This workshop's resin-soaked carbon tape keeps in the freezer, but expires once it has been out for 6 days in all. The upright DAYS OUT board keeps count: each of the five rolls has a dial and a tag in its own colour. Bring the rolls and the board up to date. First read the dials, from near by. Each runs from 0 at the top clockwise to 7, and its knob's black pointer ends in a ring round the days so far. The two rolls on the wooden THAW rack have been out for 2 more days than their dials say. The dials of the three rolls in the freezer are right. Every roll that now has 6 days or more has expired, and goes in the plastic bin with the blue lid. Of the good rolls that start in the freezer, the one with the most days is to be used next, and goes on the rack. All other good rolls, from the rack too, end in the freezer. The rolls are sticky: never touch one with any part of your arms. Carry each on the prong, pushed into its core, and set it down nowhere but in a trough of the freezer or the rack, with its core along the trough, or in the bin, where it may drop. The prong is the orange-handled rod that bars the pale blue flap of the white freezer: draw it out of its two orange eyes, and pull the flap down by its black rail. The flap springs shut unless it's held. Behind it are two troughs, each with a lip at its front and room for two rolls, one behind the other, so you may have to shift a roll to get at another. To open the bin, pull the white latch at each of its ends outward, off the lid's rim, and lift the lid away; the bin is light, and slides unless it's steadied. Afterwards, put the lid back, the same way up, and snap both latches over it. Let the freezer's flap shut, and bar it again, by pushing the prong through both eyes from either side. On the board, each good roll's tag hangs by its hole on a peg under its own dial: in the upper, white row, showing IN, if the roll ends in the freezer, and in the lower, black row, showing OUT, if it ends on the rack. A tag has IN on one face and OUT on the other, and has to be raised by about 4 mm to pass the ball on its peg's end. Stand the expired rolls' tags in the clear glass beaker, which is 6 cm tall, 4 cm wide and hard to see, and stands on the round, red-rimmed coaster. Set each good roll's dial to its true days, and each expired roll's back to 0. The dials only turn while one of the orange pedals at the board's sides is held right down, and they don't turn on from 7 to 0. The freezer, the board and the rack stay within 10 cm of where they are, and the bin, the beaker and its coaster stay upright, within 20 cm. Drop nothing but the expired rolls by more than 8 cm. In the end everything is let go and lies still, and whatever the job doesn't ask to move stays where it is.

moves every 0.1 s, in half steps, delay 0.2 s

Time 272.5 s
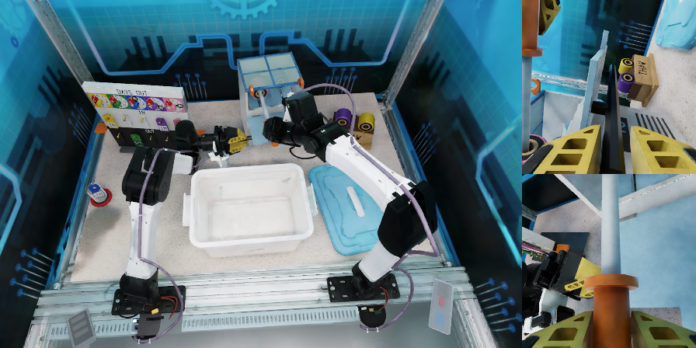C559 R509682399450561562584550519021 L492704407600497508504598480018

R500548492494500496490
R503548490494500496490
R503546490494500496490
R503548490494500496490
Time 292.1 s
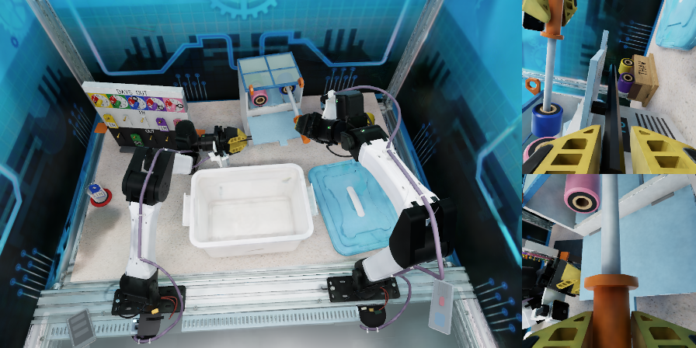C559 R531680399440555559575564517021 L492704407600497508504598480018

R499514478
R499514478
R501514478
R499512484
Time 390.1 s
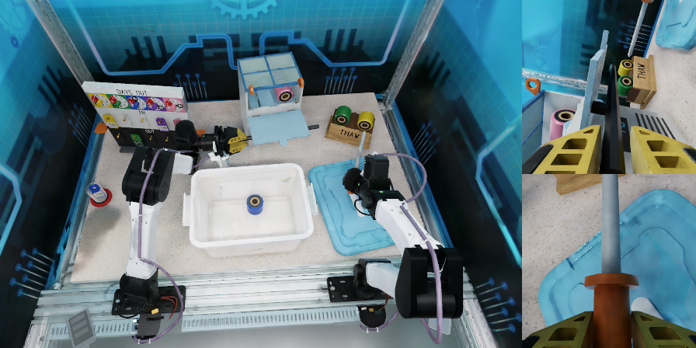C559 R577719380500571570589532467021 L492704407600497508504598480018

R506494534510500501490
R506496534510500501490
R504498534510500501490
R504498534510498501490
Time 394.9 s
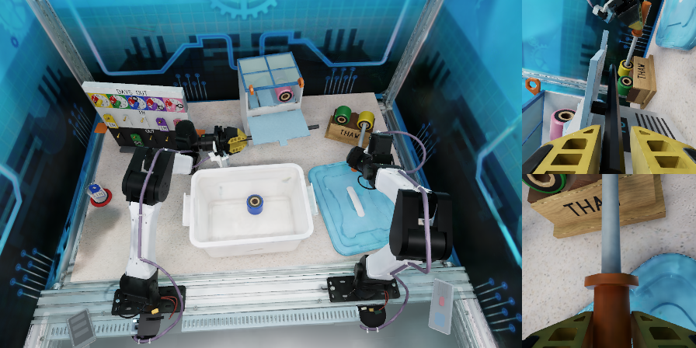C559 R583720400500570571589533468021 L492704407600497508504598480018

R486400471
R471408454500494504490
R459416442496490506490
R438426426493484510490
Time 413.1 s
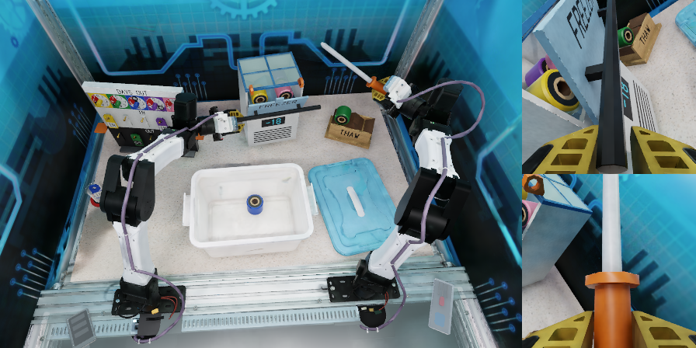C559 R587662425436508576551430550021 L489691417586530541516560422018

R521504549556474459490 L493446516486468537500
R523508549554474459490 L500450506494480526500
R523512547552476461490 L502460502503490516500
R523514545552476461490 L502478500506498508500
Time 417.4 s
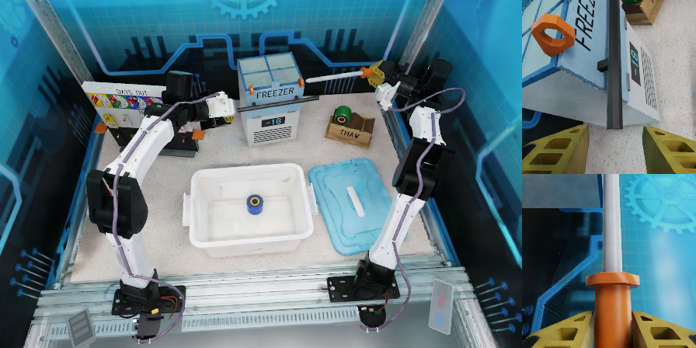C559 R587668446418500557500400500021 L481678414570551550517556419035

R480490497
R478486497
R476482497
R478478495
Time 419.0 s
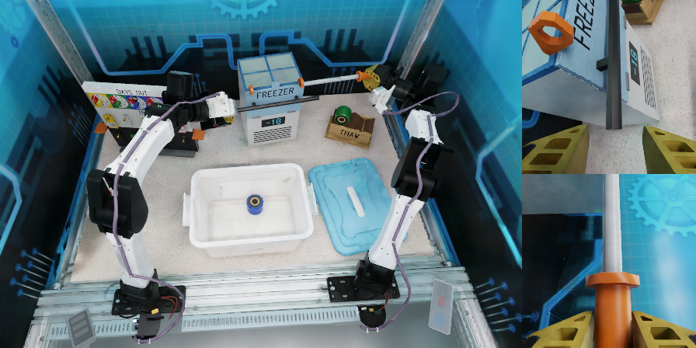C559 R584669445418500557500400500021 L481678414570551550517556419035

R506506502
R516506501
R516506501
R516506501
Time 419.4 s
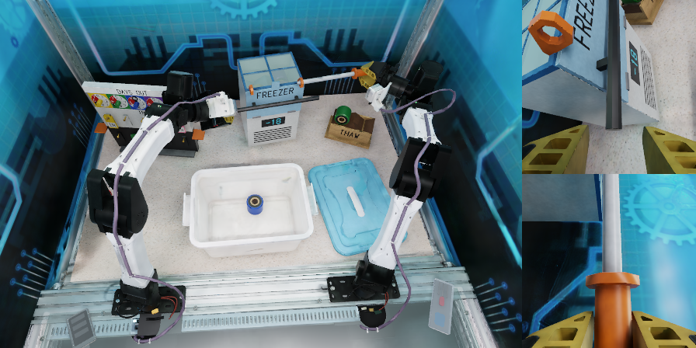C559 R580667445417499556500400498021 L481678414570551550517556419035

R510506503
R508506502
R508506502
R508506502
R508506502
R506506502
R502504500
R496504500
R490504499498504500490
R484504499
R472502496
R456498491
R443490489506506496490
R425486488508504494490
R415486487510504495490
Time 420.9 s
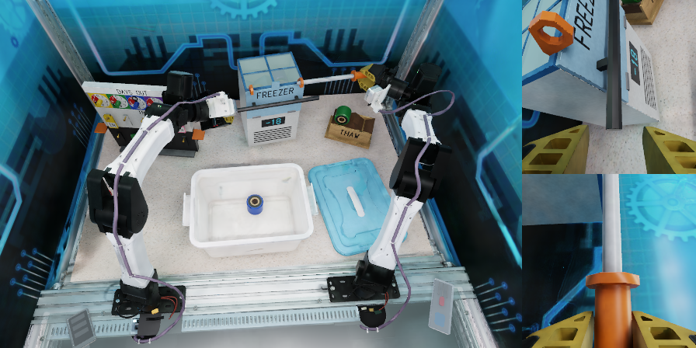C559 R578669444418500557502400503021 L481678414570551550517556419035

R416488489510504495490
R423490487510506495490
R426490490510506495490
R446490493510506495490
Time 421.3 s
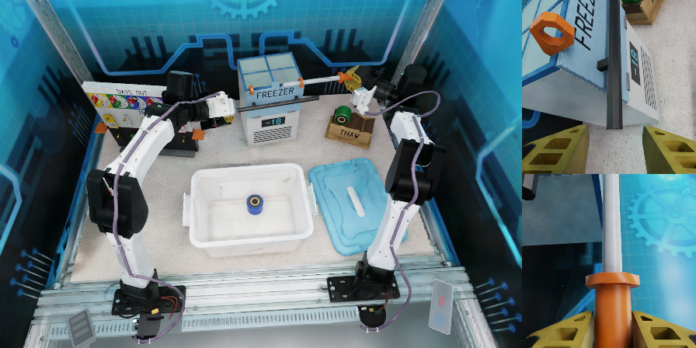C559 R566668442417500556502400503021 L481678414570551550517556419035

R448490493510504495490
R454492493510506495490
R452492491508506496490
R456492491508504494490
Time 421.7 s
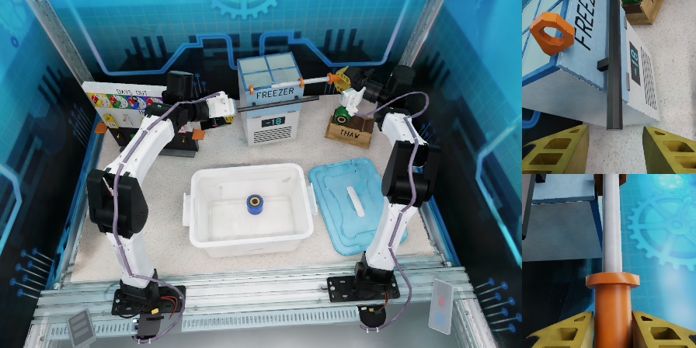C559 R560668440417500556502400503021 L481678414570551550517556419035

R460494494508504494490
R466494494510504495490
R468494492508504494490
R470494494510504495490
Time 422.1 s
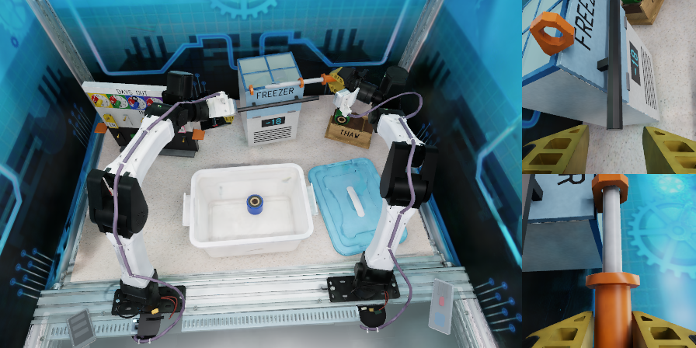C559 R555668440417500556502400503021 L481678414570551550517556419035

R468494492508504494490
R468494492508502494490
R464494492508502494490
R468496492508502494490
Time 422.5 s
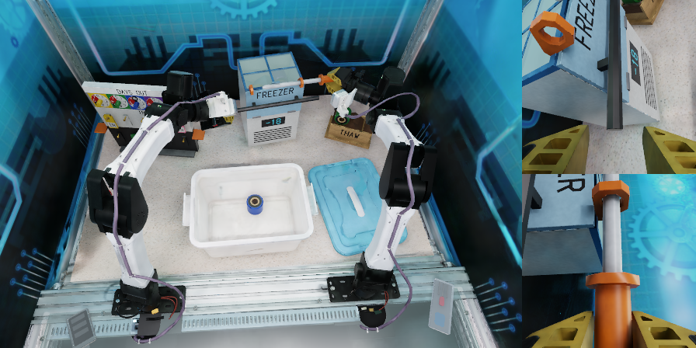C559 R553668439417500556502400503021 L481678414570551550517556419035

R474496492508502494490
R478496493508504494490
R482496493510504495490
R482496495510504495490
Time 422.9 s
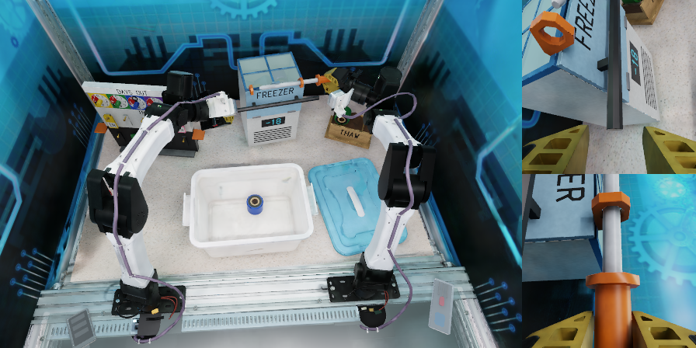C559 R551668439417500555502400504021 L481678414570551550517556419035

R482494495510502495490
R482496495508502494490
R484496495508502494490
R490496497508502496490
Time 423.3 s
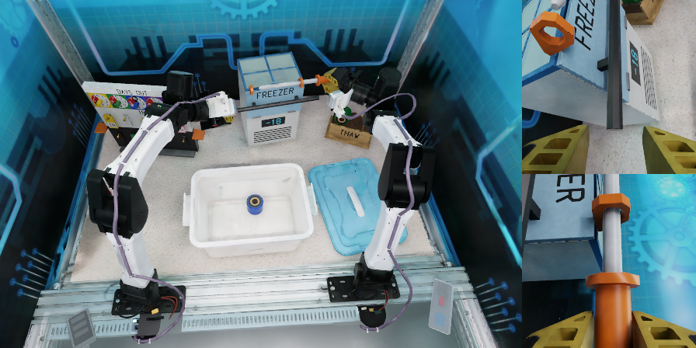C559 R550668438417500556502400503021 L481678414570551550517556419035

R498498500506502496490
hold
hold
hold
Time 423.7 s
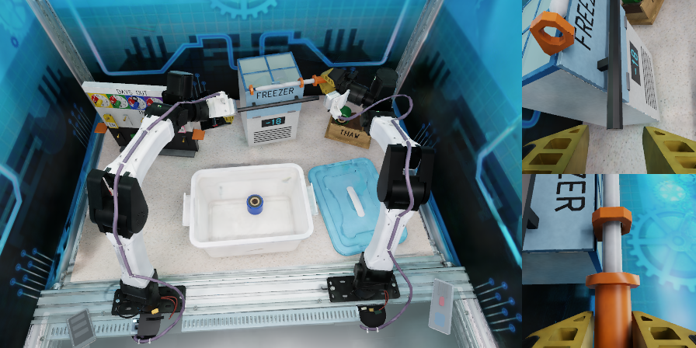C559 R549667438417500556500400500021 L481678414570551550517556419035

hold
R498498500
R496498500500504500490
R492498500
R486500497
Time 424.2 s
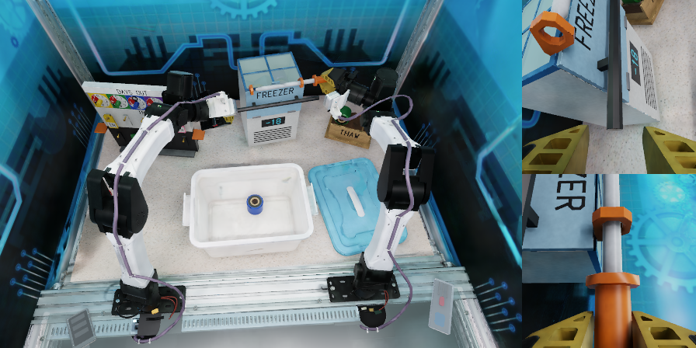C559 R549667438418500557500400499021 L481678414570551550517556419035

R484500499
R482500499
R482500497
R482500497
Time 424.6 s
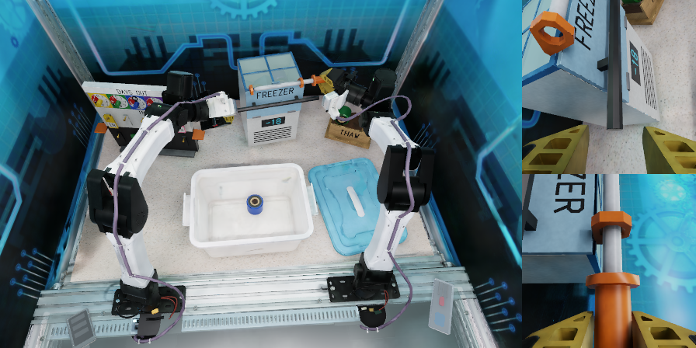C559 R548667437418500558499400499021 L481678414570551550517556419035

R484500497
R490500499
R494500500
R496500500
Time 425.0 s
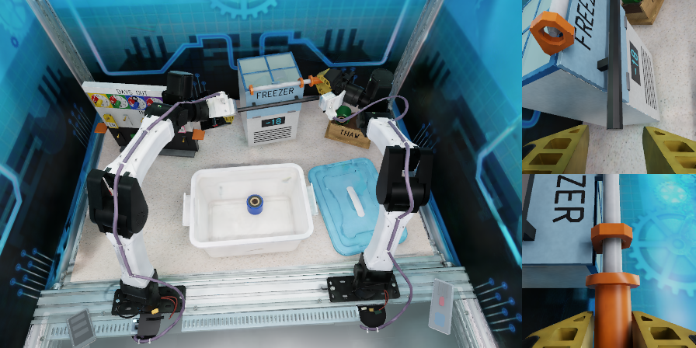C559 R546667437418500558499400499021 L481678414570551550517556419035

hold
R496500500
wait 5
R492498500
R486496497
R482496497
R480496497
R484498497
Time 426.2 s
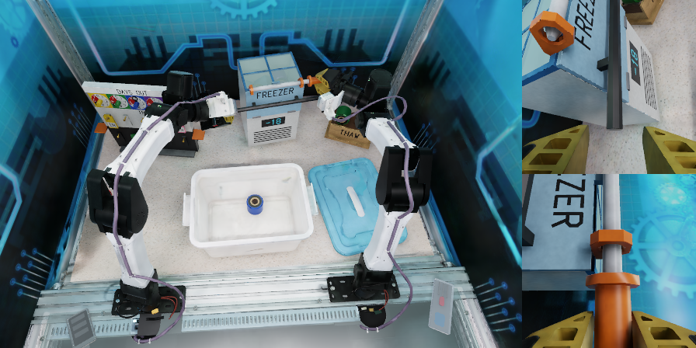C559 R544667437418500558499400499021 L481678414570551550517556419035

R490498497
R490498495500498502490
R488498495
R492498496
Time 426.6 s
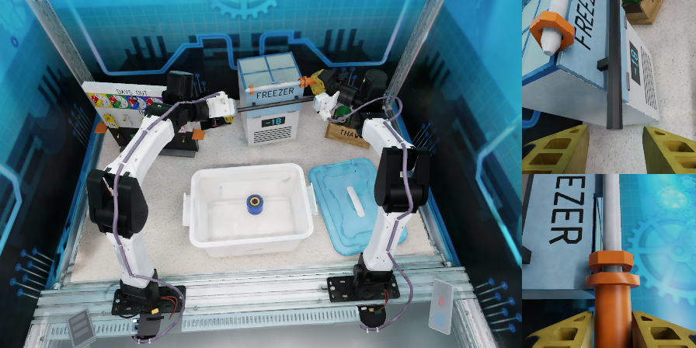C559 R541667436418500557499400499021 L481678414570551550517556419035

R496498498
hold
R500496498
hold
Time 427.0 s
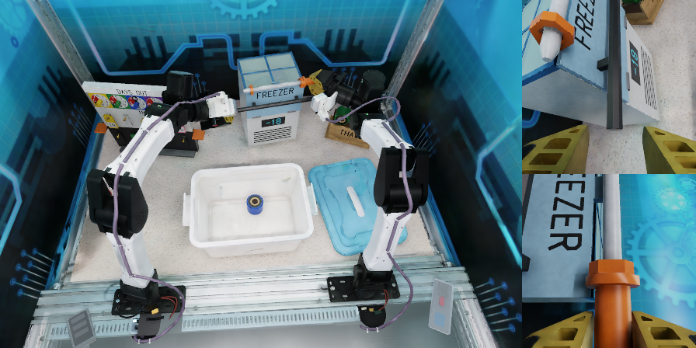C559 R540667436418500557500400499021 L481678414570551550517556419035

hold
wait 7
R500500498500500500525
R500500500500500500525
R500500500500500500521
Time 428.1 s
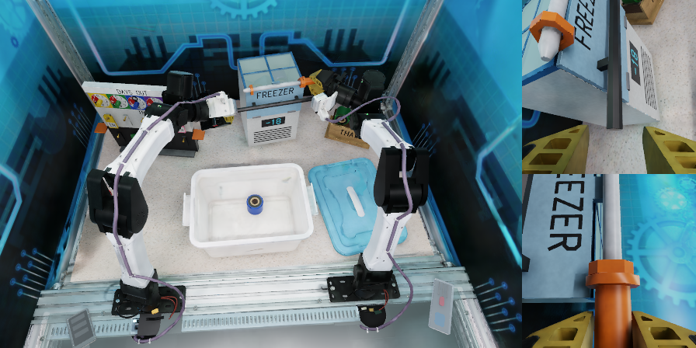C559 R540667436418499557500400499024 L481678414570551550517556419035

R500504500
R500506502
R500506502
R500506502
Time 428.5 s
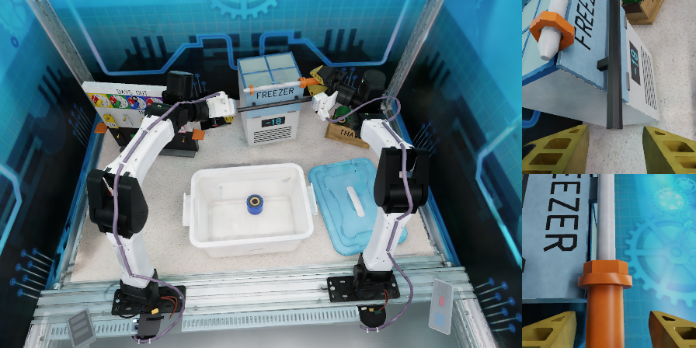C559 R540666436418499557500400499045 L481678414570551550517556419035

R500506500
R519506489
R537504476
R552506461
R565504456498500500500
R561516451492506502500
R549530447486510505500
R538550440477516511500
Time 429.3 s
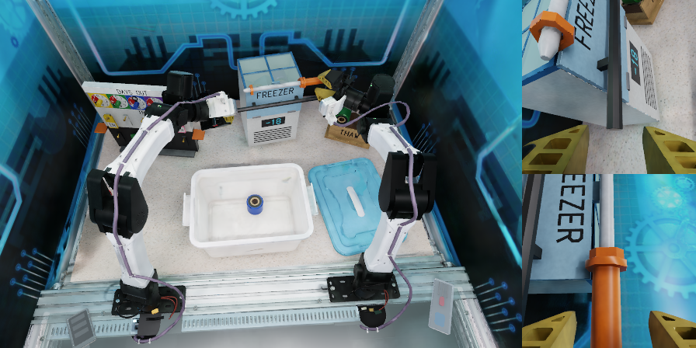C559 R548666430419500559500400500045 L481678414570551550517556419035

R535560442473522514500
R532546462477522511500
R540544466477526513500
R544548465475530513500
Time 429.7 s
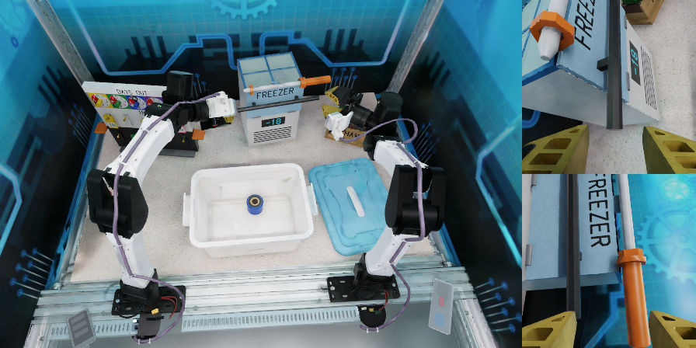C559 R551674418423504564505401513045 L481678414570551550517556419035

R542550466475528513500
R542552464473530512500
R544556463473532514500
R542554466475528513500
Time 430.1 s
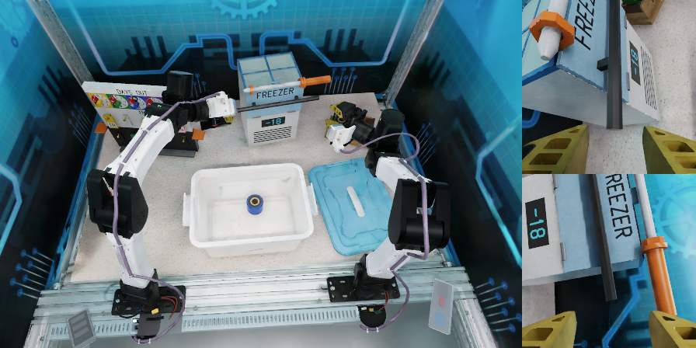C559 R555680412430508571512403522045 L481678414570551550517556419035

R544556465473530512500
R544558461471532514500
R540558462471528512500
R540564458469530514500
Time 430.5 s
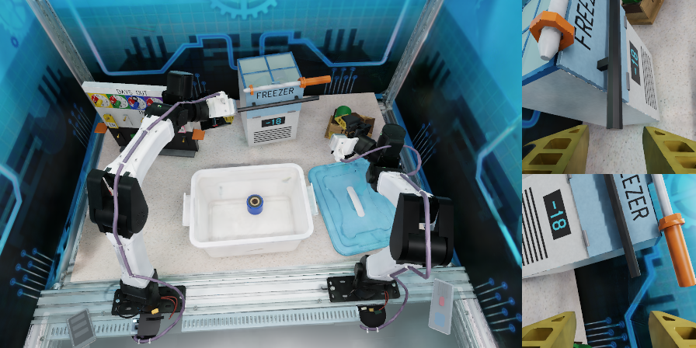C559 R559687404439513578521407531045 L481678414570551550517556419035

R545574457463532514500
R540576458463528514500
R541578456461530514500
R541584450459532516500
